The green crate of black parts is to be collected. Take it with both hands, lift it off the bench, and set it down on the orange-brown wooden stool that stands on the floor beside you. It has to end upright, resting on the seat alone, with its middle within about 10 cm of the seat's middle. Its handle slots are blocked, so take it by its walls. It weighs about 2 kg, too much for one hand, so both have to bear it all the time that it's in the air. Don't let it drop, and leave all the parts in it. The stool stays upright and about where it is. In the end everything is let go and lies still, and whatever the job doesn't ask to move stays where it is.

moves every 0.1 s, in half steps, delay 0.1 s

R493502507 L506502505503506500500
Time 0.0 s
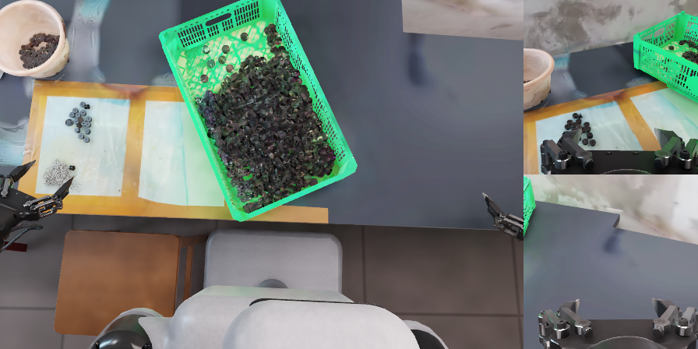C580 R619717288474559576595500532088e606687147 L392715296529558576593501464088e394680153

R485502516501500501500 L512504511506512497500
R463506534506502503500e510480501 L521508522510524495500e466476528
R449508549509506503500e513476504 L527510530513534495500e449476546
R429518559509508505500 L534518534507546495495
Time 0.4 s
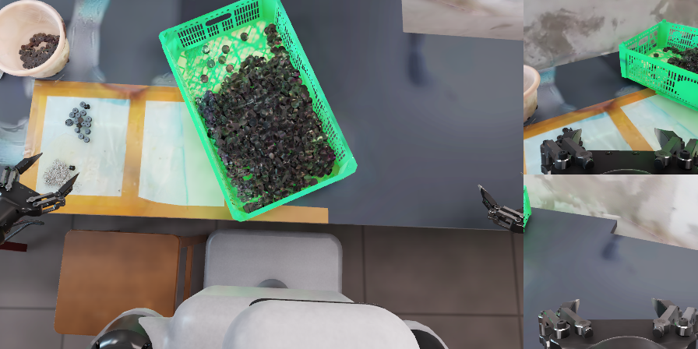C580 R615718295476556580596500528088e608687148 L397715300544551574585502448088e388678160

R419516570513512507500 L535518541508554497495
R408516578516514509493e527520530 L537514551507562501494
R401514583516516509493e544508544 L537516551504566504500
R398520577510516510493 L540512557502568510500
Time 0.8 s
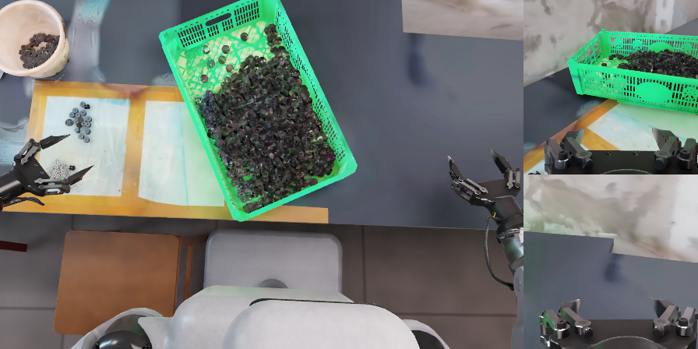C580 R603721309484547587598502517084e612690153 L406718307569548554559505420083e375674179

R398514577509514508500 L539512555500564511500
R402506570504510504500e584508619 L543508556502560518495
R405502564500508500500e596480646 L545512555502556524495
R409498554491502495494 L550510555502554527494
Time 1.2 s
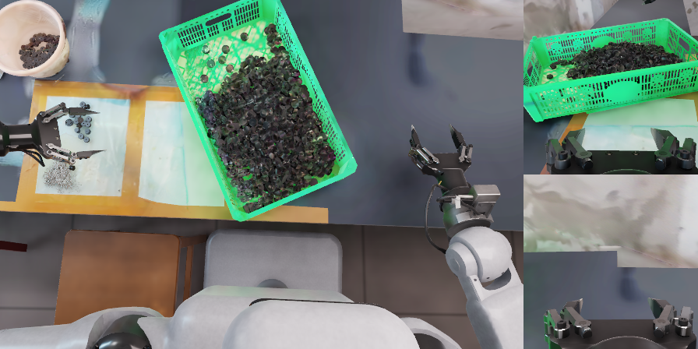C580 R583724326494543590600505504080e627691177 L417720318581557515510511401078e366664218

R413496547486498492494 L549510553503550530500
R421486538484494488494 L549508551503548535495
R429486527482492484500 L549504551503548538500
R424480517478488485500e469620613 L549498551501548540495
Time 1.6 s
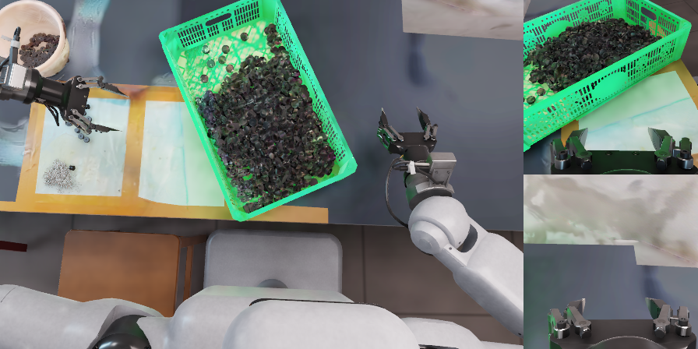C580 R570725332497554584600498505073e638685209 L428722328566574489472511405072e373651248

R409470513480484487500e462600632 L540498545502546542500
R418466500484480488494e485514619 L536496544502548542500
R432474486484480491494 L535496541502550542500e660382613
R449482472483482492493 L530496541507548542495
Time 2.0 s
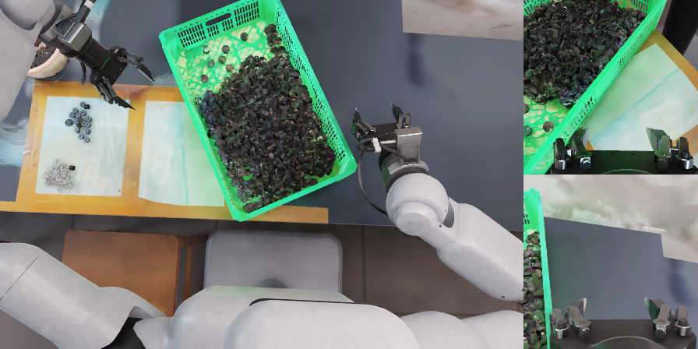C580 R555722331493566575598493516070e635695227 L436721336540588473442502418069e391632270

R449484464486480495500 L528496540513548539495
R456488462486480498500 L534498537524546530494
R456494459484480499500 L542498537533546523500
R468498467486484503495 L538502524542540517500
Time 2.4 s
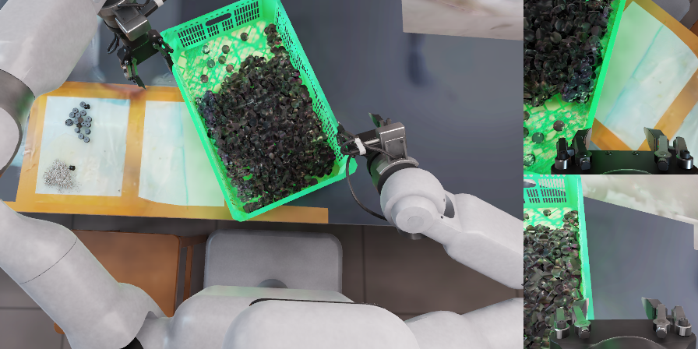C580 R543721323483576563594494532065e637680236 L443721346505598482417494444063e411618278

R474500473487486505495 L539506517546534512500
R487502482492492503494 L528506502534524507495
R493502490493494502500 L523506496523518505495
R496502496e503474497 L510502498511508502500e478504485
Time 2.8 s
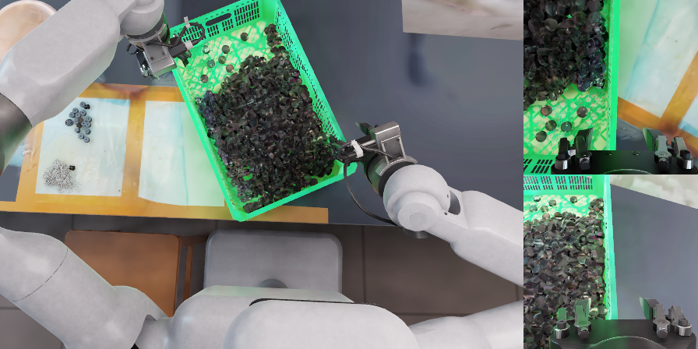C580 R538721318476580555592500540059e638670237 L448723350497600509409500459059e410612273

R503498503 L505500494e483508495
hold
hold
hold
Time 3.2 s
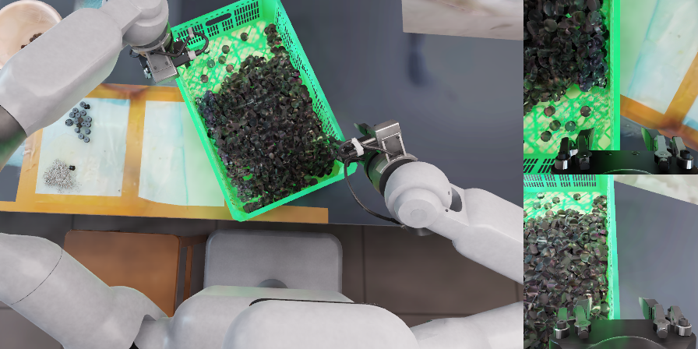C580 R539721318476580555592500540058e638668237 L449723349497599510408501460058e408612272

hold
R503510500 L500510500
R503520500 L501518499
R504534498 L504532498
R503540497 L503540500
R503544497 L501544499
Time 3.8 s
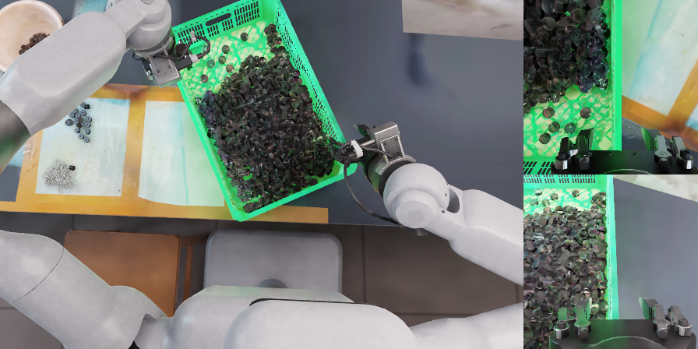C580 R539726318476580555592500540058e638669236 L449728349497599510408501460058e408614273

R503544497 L501544496e492524514
R503544497499502501486e501498496 L501544496500502500486e491526513
R503544497499502501486e501496499 L504544496499502499486
R501536499500500500473 L503536497500500500473
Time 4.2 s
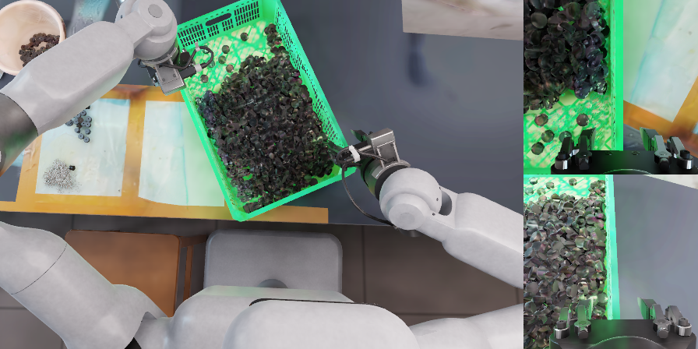C580 R540735318476580555592500540047e639670235 L450736349497599510408501461046e407618276

R501528499500500500480 L500528500500500500480
R500516497500500500460 L501514499500502500461
R500506500500500500470 L499506499500500500471
R500502500500500500482 L500500500500500500483
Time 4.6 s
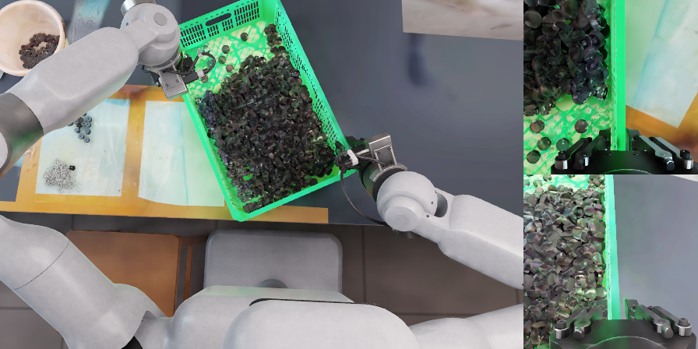C580 R539738318475580555591501540006e639670235 L450740349498599511408502461006e407620277

R504500504 L496500499499500501495
R504500504 L496500499499500501495
R506502503 L496500499499500501495
R506502503
R503500503
R503500503
R504500504
R504500504
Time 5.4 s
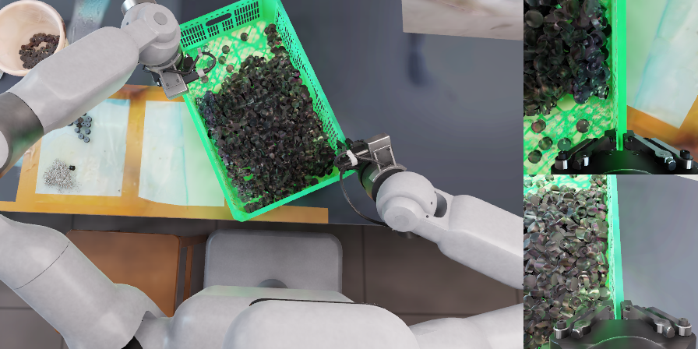C580 R539738318475580555591501540006e639670235 L450740349497599510408501461006e407620277

R503502503
R503502503
R506500503
R506500503
R503502503
R503502503
R504500501
R504500501
R503490503 L499490499
R503480503 L499480499
R495456506500496500495 L487456491503496500495
R486436512503492500495 L474438484504490498495
R470432521507484501495 L452438466506482500495
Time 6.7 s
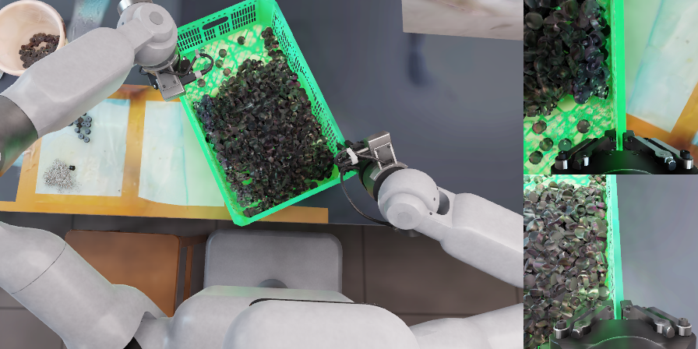C580 R538734316473582551590502543006e638668237 L447734344497600508409500459006e403618272

R458440524507480501495 L437448450506476500496
R444458522506474500495 L422468428503472500496
R437468524506470500495 L416478420503470500496
R432478524506470500496 L417488413503470500496e413532394
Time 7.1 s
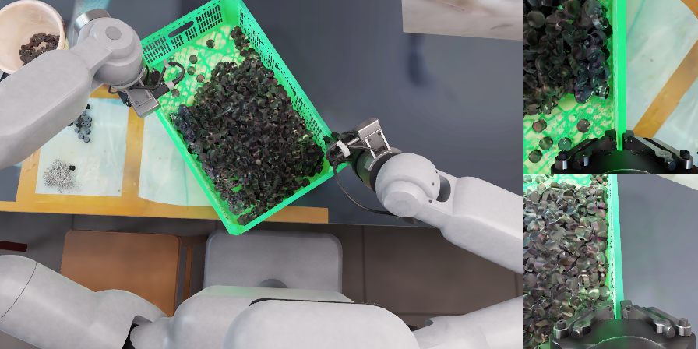C580 R526728318464581546580502560006e635660245 L432728330495600508419500442006e391617256

R429482524506472500496 L419492411503470500496e415546389
R420486524506472500495 L419496411503468500496
R417486524506470500496 L420496412503468500496
R410488523506470503495 L422496411506470500496
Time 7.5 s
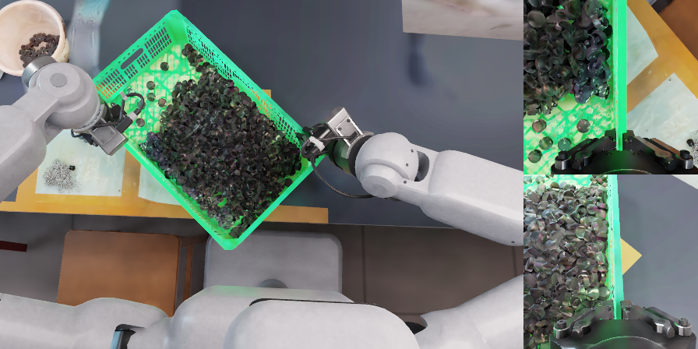C580 R510728319455581537565502576006e627653258 L415728310493600505434499425006e376626233

R409488522506472503495 L425498411506470500496e457574367
R403490519504472501495e435470573 L429498412506470500496e501494370
R393486518504470501495e425464575 L423494407506466500496
R387484510504470501495 L420494398504464501496
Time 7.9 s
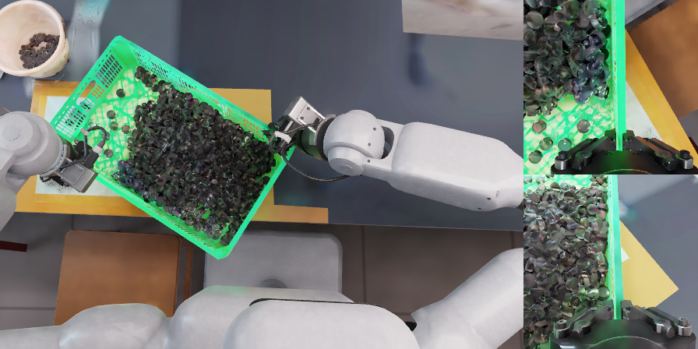C580 R490729321448581526547501588006e615649274 L400729291492600505451500413005e373630209

R383486503503470503495 L424494397504466501496e582400385
R377484503504470504495 L427494399503468503496e585414399
R373482499503468506495 L427494397501466501496
R370480496503468506495e392472552 L431496398501466501496
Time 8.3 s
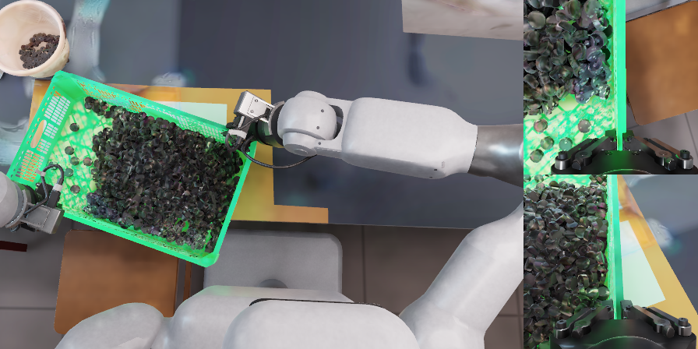C580 R467730318443581514525502597006e596646287 L386729269491600503472500404005e387615187

R370476496503470506495e386468544 L434496401501466501496
R388476500504476504495 L446494420503472503497
R404476498504480504495 L455494437503478503496e555474461
R432476503503488503495 L469494460503486503496e539480479
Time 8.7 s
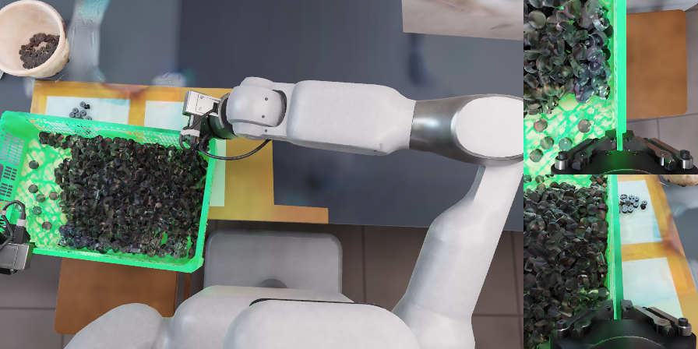C580 R446730315442581503507501600006e577642294 L376729251491600501491500400005e399609175

R452476505502492504495e452460499 L476494475503490503496
R473476508503496506495e476462494 L486494495
R488476510 L490494505
R492480509 L493494507
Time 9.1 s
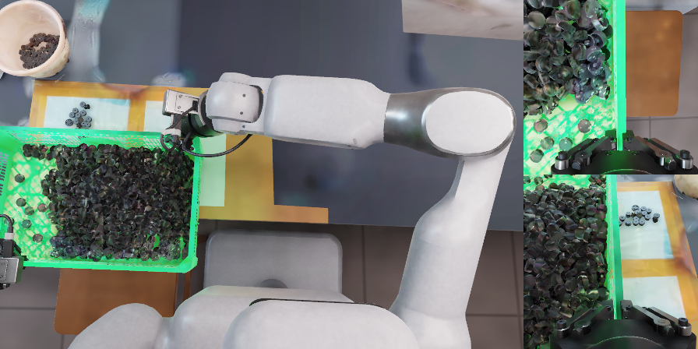C580 R441730314441581501503501600006e570639295 L374729247490600501495500400005e403608173

R492480509 L493494507
R492480509 L493494507
R492480509 L493494507
R493482507 L493494505
R493486505 L494496503
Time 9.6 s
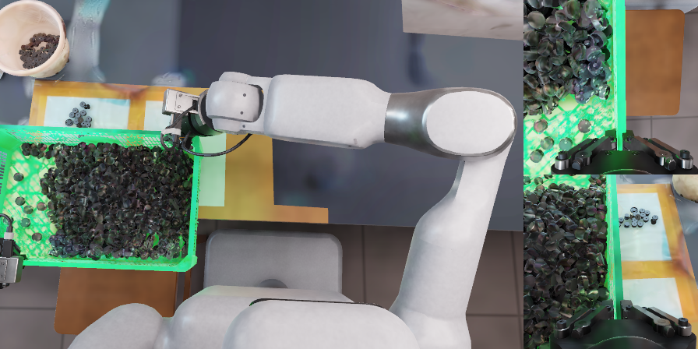C580 R441729315441580501503501600006e570638295 L374729248490599502495501400005e403608172

R494490503 L496498502
R497494503
R499496501
hold
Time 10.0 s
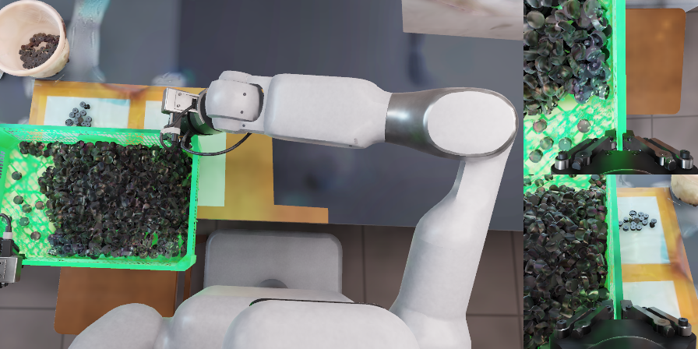C580 R440728315440580502503500600006e570638295 L373729248490599502495502400005e404608172

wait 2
R498498493 L498500493
R498498485 L498500485
R496498463e491470492 L496500463
R497500448e488462489 L497500448
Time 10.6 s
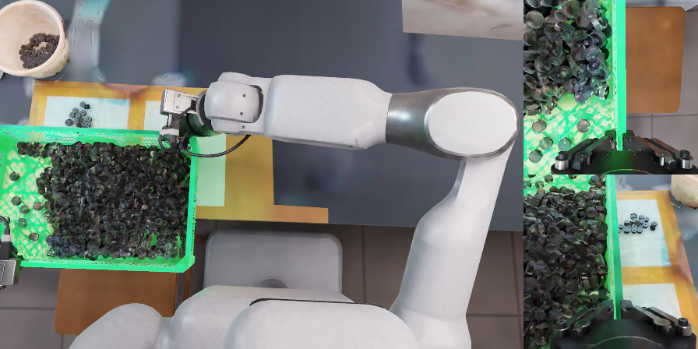C580 R439726313439579502504501600006e570636295 L372728245489599503495502400006e407607170

R497502427 L495500429
R497506412 L493500417
R495504403500500497495 L491498407
R495504400 L489500406e571502456
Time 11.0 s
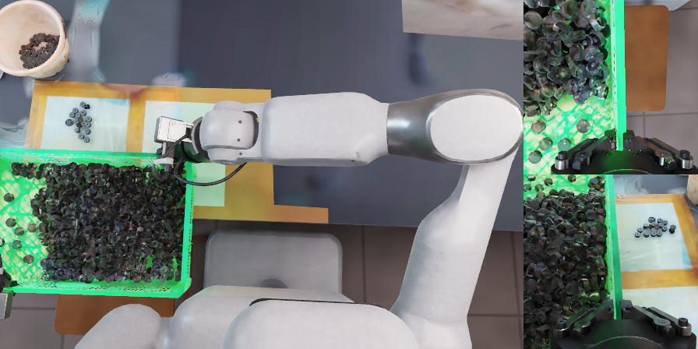C580 R437725298439579502505501600006e568632293 L370728230489599502495502400006e417608161

R495506400e477480495 L488504407499500499495e565508459
R495510400e470480497 L488506407
R493518401 L488514407
R494526404 L490522408
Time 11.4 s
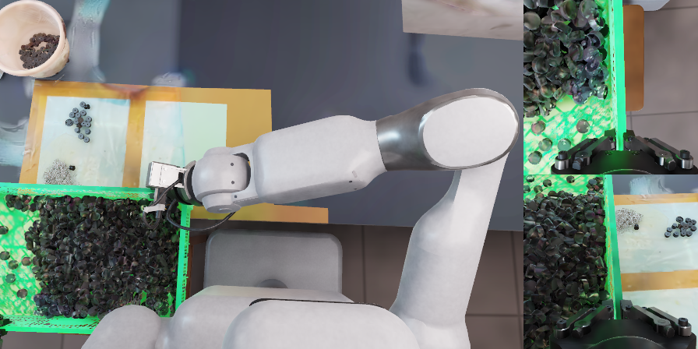C580 R435725279439579503506500600006e563630293 L368729212490599502493501400006e429611153

R494546415 L494540418
R496562428499494499495 L496556428501494499495e519528474
R499582448497494497495e468578528 L502574448501494499494e495520487
R501594460498494496495e483618536 L505584456500494500495
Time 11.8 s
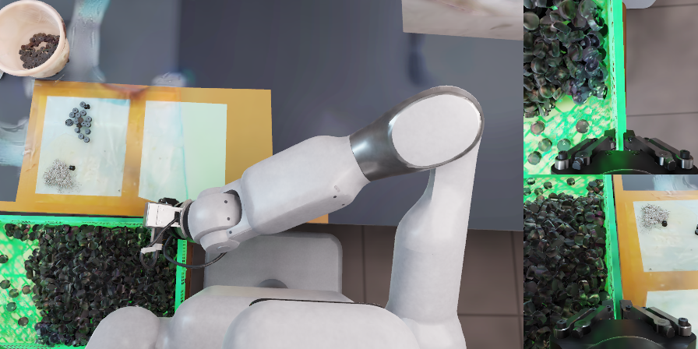C580 R433735266439579502503500600006e556638296 L367739197489599502496501400007e433618146

R503600470498496496495 L503592473
R502602480 L502594483501496499495e446522502
R501602482 L494594492e431514515
R502602474 L492592485497502497495
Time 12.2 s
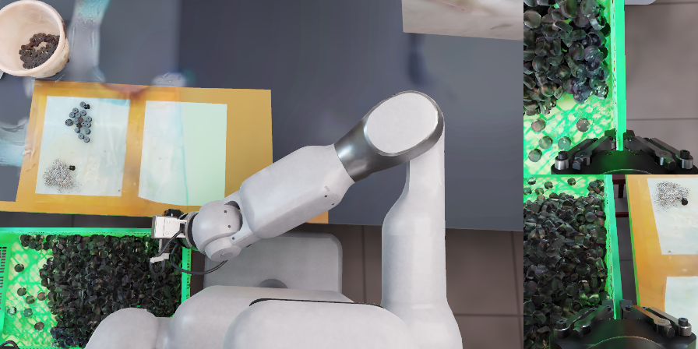C580 R432753264439579501502500600006e555663300 L367758194489599502498502400006e425626144

R503598470499504499495 L484592491499506499495
R500594470499508499495 L476592497500508500495
R497594465499508499495 L469590498499508499495e423548518
R496592463499508499495 L466590501499508499495e419544528
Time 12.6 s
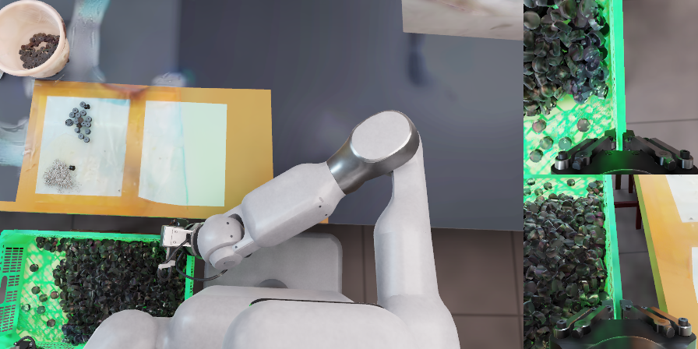C580 R431771260439579504507500600006e555687297 L363776194489599503492502400006e412635145

R495590468499508499495 L465588503499510499495
R493590472499506499495 L466588504499508499495
R491590481500504497495 L471590508500506500496
R491592483500502497495 L475592507e436556536
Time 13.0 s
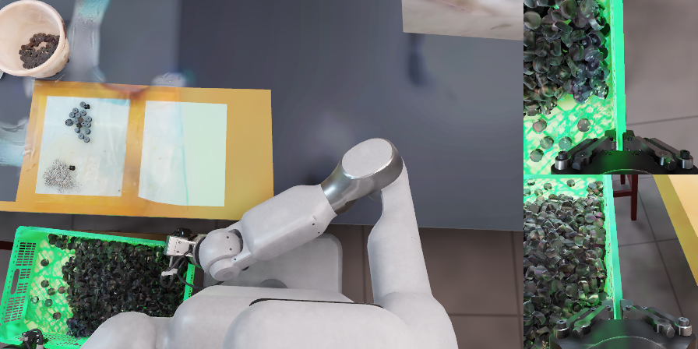C580 R429789258440579508514500599006e555707289 L357794196490599504485502401006e399646151

R495584485 L483582503e443548537
R497574483 L487572499
R499556483 L493556496
R499544483 L493544496499502501496
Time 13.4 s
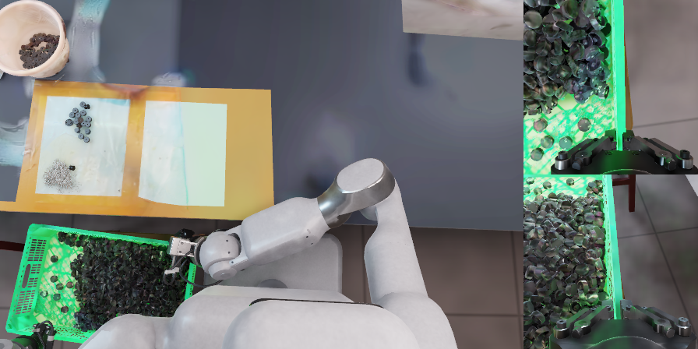C580 R428803258441580509515500599006e554717283 L355807197490599504485502401005e391655155

R499530483 L493532496
R499520483 L493524496
R498512482 L494516495e488506513
R499510480 L495510493e489502512
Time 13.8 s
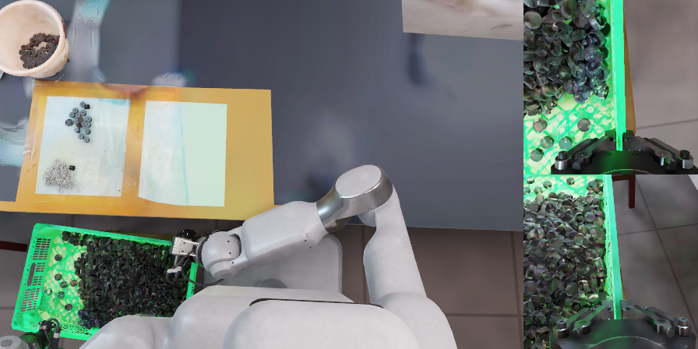C580 R428809259441580509515500599006e554720281 L355813198490599504484503401006e389660157

R501506479 L495506490
R499502480 L498502490
R501500482 L498502490
R501500482 L498502490
